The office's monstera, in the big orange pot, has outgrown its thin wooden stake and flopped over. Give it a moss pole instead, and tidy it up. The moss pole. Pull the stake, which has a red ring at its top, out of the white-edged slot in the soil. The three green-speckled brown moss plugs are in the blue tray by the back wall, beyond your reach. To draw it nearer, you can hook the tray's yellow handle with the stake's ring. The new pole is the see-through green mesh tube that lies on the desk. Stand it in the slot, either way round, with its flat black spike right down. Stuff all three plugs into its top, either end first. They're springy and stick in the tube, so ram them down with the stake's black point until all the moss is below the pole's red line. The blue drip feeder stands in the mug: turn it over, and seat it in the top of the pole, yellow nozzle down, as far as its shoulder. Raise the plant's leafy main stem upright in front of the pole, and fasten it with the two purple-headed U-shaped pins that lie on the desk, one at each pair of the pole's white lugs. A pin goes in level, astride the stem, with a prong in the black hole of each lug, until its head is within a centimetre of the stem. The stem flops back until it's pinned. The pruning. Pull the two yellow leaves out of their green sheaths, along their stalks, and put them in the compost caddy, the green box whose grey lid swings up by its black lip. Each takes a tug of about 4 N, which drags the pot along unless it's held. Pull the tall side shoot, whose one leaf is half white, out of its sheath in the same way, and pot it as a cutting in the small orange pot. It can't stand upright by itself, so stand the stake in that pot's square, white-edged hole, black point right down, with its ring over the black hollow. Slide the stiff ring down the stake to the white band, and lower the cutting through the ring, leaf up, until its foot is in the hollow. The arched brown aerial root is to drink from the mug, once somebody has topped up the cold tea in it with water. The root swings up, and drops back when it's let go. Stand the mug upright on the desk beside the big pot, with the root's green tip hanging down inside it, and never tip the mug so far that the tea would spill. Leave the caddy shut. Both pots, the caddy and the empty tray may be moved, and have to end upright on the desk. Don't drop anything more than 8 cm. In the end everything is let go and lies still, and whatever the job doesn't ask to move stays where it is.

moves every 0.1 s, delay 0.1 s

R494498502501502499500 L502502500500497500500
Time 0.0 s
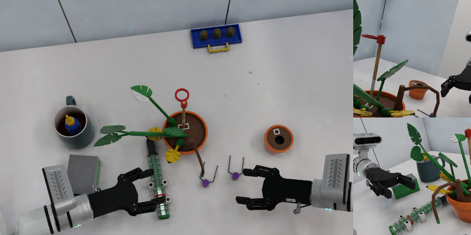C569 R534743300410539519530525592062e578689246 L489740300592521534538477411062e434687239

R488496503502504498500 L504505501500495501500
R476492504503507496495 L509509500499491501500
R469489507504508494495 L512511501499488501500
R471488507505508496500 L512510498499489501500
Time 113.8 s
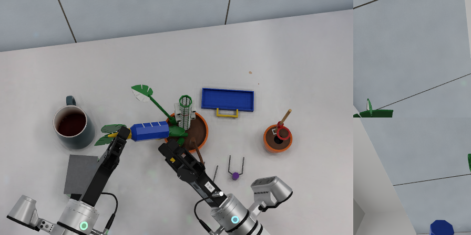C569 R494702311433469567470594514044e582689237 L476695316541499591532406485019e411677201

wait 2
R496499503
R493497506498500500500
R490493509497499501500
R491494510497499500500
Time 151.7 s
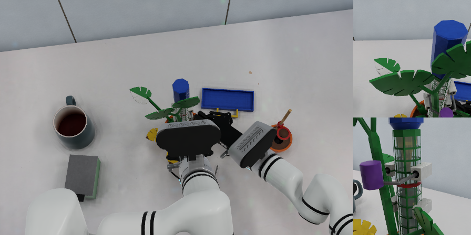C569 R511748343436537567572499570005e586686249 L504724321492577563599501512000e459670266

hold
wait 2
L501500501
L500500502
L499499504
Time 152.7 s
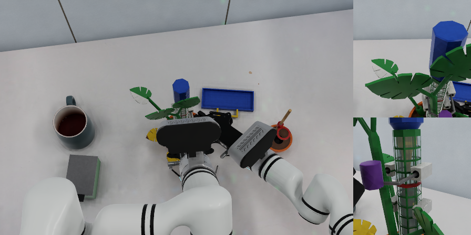C569 R511748343436537567572499570005e586686249 L504724323493577563599500511000e458665270

L499499506e499488508
L499498506e500484510
L499496507
L499498506
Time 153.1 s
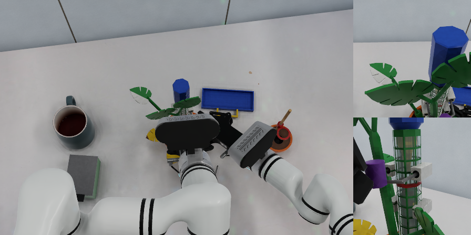C569 R511748343436537567572499570005e586686249 L504724325493577564599500511000e457661273

L499499504
L498498504e501487507
L498498503e501488507
L498497504
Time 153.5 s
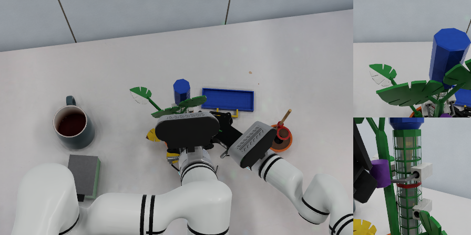C569 R511748343436537567572499570005e586686249 L504724325493577563599500511000e457659274

L499498503
L499498503
L500500500
hold
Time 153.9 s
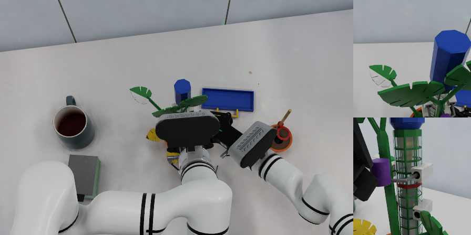C569 R511748344436537567572499570005e586686249 L504724325493577564599500511000e457658274

hold
hold
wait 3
L501499496
L501498493499501500500
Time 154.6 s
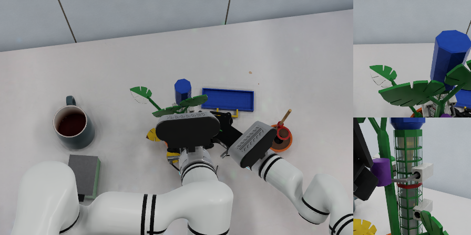C569 R511748344436537567572499570005e586686249 L504724325493576564599500512000e458658274

L507503480497504500514
L511508470494506500508e503495502
L513516466492508500516e502495502
L513518470492510501510
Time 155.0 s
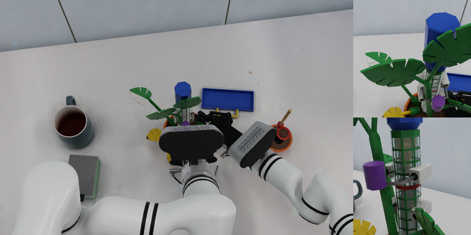C569 R511748344436537567572499570005e586686249 L507727315497580560600501504010e458658274

L512521470491510501508
L509515480494506500500
L507516483494506499508
L506519481493508500508e496495503
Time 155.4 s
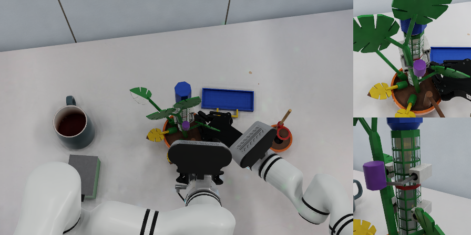C569 R511748344436537567572499570005e586686249 L511733307502585553600502493020e458658274

L505520480492507500506e497493504
L505514486494506500500
L502508492496504500500
L501508493496504500500
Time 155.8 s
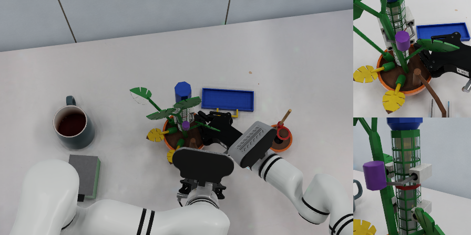C569 R511748344436537567572499570005e586686249 L512739302506589545599501484026e456657275

L501510493495505501500
L501510492494504501500e499491505
L501508494495503500500e500489505
L501505496497503500500
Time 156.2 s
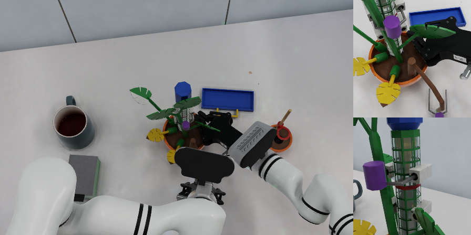C569 R511748344436537567572499570005e586686249 L513743299508592539598501478026e455656276

L501505496497503500500
L501504496497503500500
L501505496496503501500
L501506495495504501500
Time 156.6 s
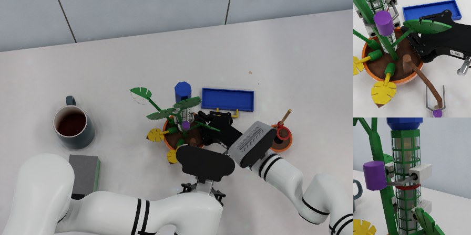C569 R511748344436537567572499570005e586686249 L513745299508593535596502474026e455654277

L502503496496502500500e500493503
L501500498e501493503
hold
hold
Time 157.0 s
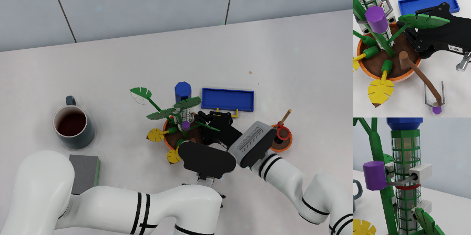C569 R511748344436537567572499570005e586686249 L513745298509594532596501472026e455653277

L501501498
L501501498
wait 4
L501505502502500499500
L501509504504500499500
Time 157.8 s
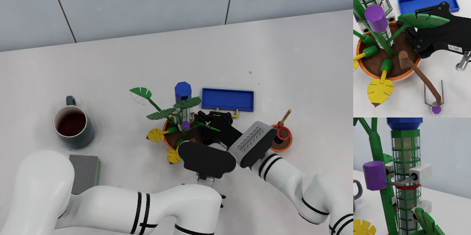C569 R511748344436537567572499570005e586686249 L513746298509594533596501472026e455654277

L503518508506501498500
L504522511508501497500
L503517508506500498500
L505513506505500498500
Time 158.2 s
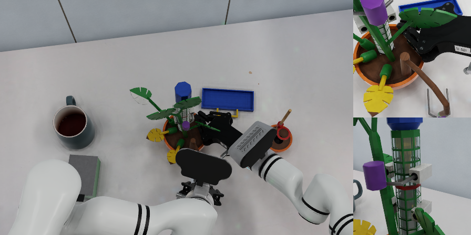C569 R511748344436537567572499570005e586686249 L514753302511590542596501472026e456658275

L504513507505500498500
L503513504504500499500
L502509503503500499500e497516490
L502507502e495516490
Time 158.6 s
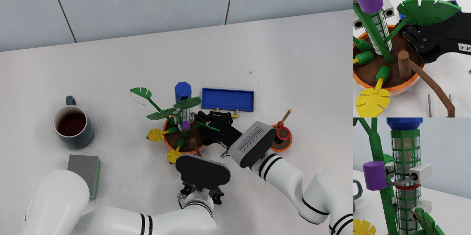C569 R511748344436537567572499570005e586686249 L515757304513587547596501471026e456663272

L500507502502499499500
L501506503
L502506502502501499500
L501504502
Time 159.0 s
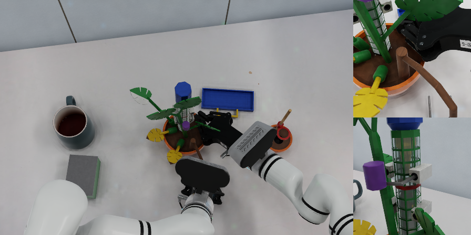C569 R511748344436537567572499570005e586686249 L515760306514586549596501471026e455667269

L501504501e497510492
L501504502501499499500e497512491
L500503501501499499474
L500501500501500500474
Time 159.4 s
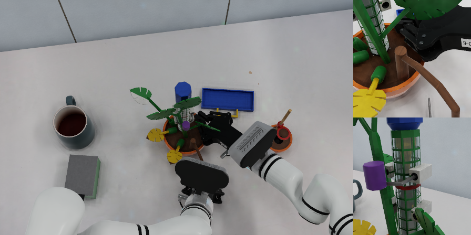C569 R511748344436537567572499570005e586686249 L515761306515585550596500472015e454670267

L500500500500500500485
L500500500500500500486
L499500501500500500486
L499500501500500500486
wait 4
L499497499
L499494497
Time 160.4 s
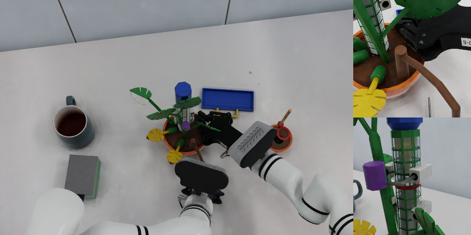C569 R511748344436537567572499570005e586686249 L515761306515585551596500471014e453669267

L490487496498498500490
L481482495497496500490
L470482500496493500490e473495504
L465484502495492500490e469496502
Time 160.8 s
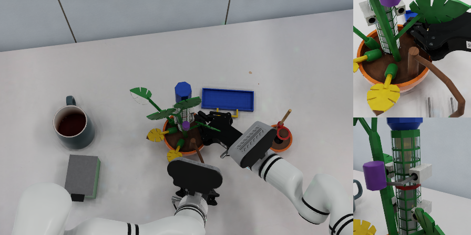C569 R511748344436537567572499570005e586686249 L510755304513587548597498476014e448667269

L463487503494491500490
L465486504495491500490
L465484506495490501490
L465483507495489502490
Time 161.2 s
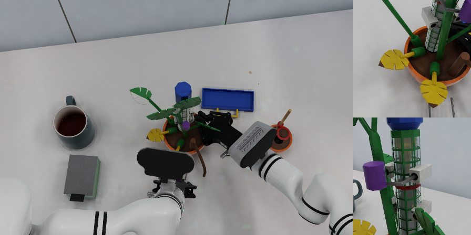C569 R511748344436537567572499570005e586686249 L496749305508591542599497489014e439664270

L473474510496488503490
L482465511498486503490
L509465512503487503490
L529471512507489503490
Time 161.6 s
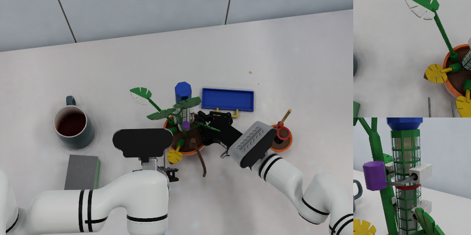C569 R511748344436537567572499570005e586686249 L488737310495591540599501510014e441659273

L541483508508494500490
L533492507507497500490
L525497505505498500490
L521497504504498499490
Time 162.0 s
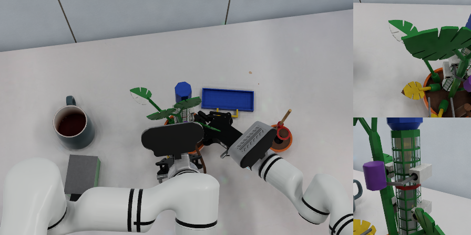C569 R511748344436537567572499570005e586686249 L501732314492587549598500518014e455657275

L515498506503499499490
L511498508e512488504
L508499508502500500490e510486505
L505498506
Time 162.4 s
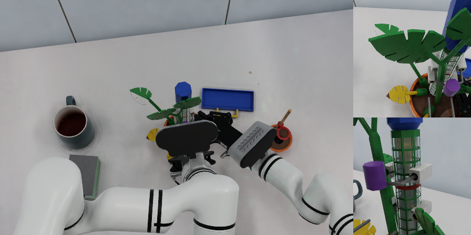C569 R511748344436537567572499570005e586686249 L505731316492586551598498519014e460656275

L502499504
L500500505
L500500506
L500499506e502488504
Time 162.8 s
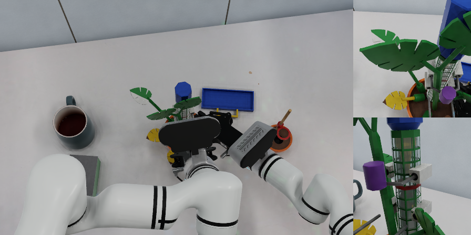C569 R511748344436537567572499570005e586686249 L505731318491585552598499519014e461653276

L501499504e502487505
L500498506
L499499503
hold
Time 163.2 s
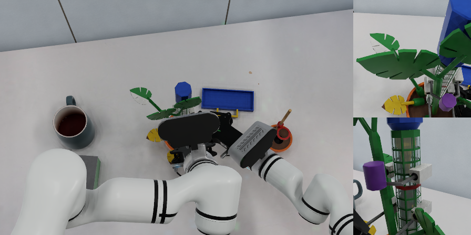C569 R511748344436537567572499570005e586686249 L505731320492585552598498519014e461651277

hold
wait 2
L500500500500499500508
L500500501
L501499501499500500500
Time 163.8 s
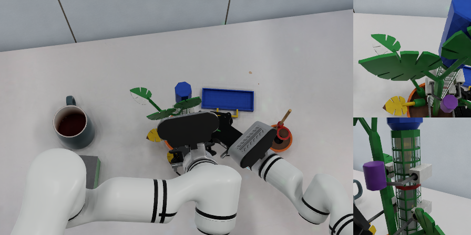C569 R511748344436537567572499570005e586686249 L505731320491585552598498520015e461650277

L501499501
L500499504499500499500e500490504
L500499505e500489504
L499498508
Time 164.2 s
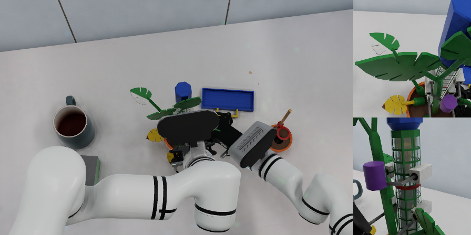C569 R511748344436537567572499570005e586686249 L505731321492586550598498519015e461649278

L499499507
L498500507
L499500507
L499500506
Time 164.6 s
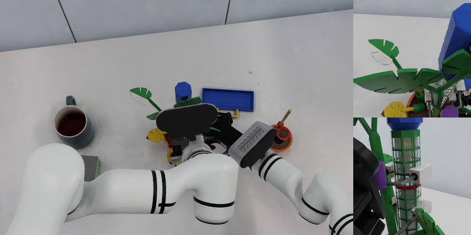C569 R511748344436537567572499570005e586686249 L505731323492586550598498519015e461647278

L499500506e502493502
L499500507e502492502
L499499507
L499499507
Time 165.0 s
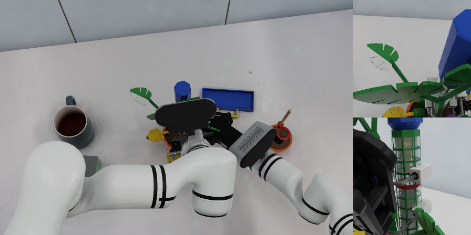C569 R511748344436537567572499570005e586686249 L505731325492586550598498519015e461645279

L499499507
L499499506
L500499504
L500500504
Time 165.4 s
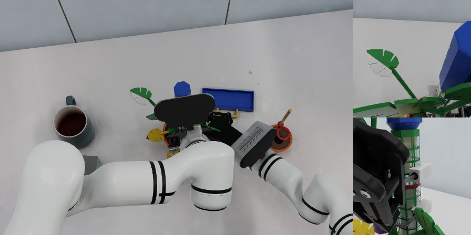C569 R511748344436537567572499570005e586686249 L504731327492586550598498519015e461645279

L500499503
Le502495501
hold
hold
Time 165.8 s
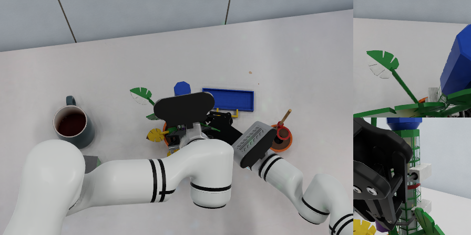C569 R511748344436537567572499570005e586686249 L504731328492586550598498519015e461644279

hold
hold
L500500501500500500514
L500500501500500500507
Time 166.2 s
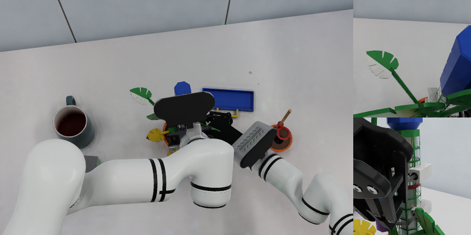C569 R511748344436537567572499570005e586686249 L504731328492586550598498519018e461644279

hold
hold
hold
hold
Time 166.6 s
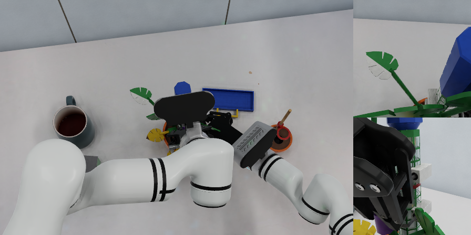C569 R511748344436537567572499570005e586686249 L504731328492586550598498519022e460643279

hold
L500496497
L501492495
L495487487500501498500
L489484480501503496500
L476491481501505494492
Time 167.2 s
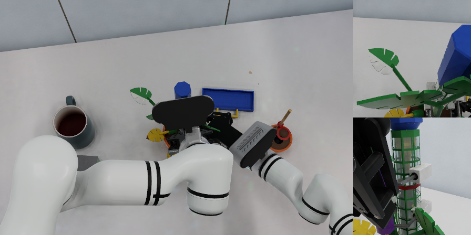C569 R511748344436537567572499570005e586686249 L503727322496586550598495517022e454642280

L468499484500507492492
L465502486500506492495
L466504488502506493494
L466508486503507494495
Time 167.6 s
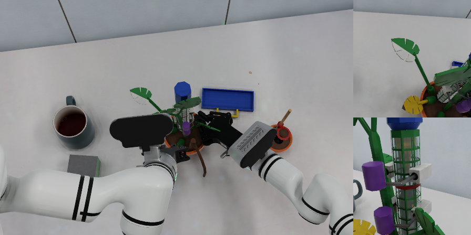C569 R511748344436537567572499570005e586686249 L492727315511585551599484505013e433642278

L465510485503507494500
L476506491502504496500e458513476
L477508489505503497500e463523469
L477512483508504496500
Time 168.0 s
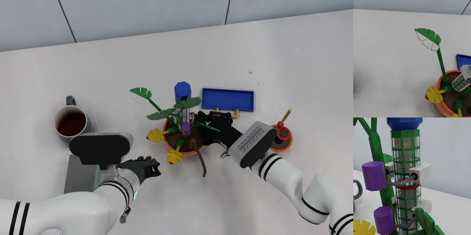C569 R511748344436537567572499570005e586686249 L482730311521581555597478495010e414647268

L470516477508504497500
L481508488506503498500
L481510486507502499495e475527446
L479512483511502499495e475534425
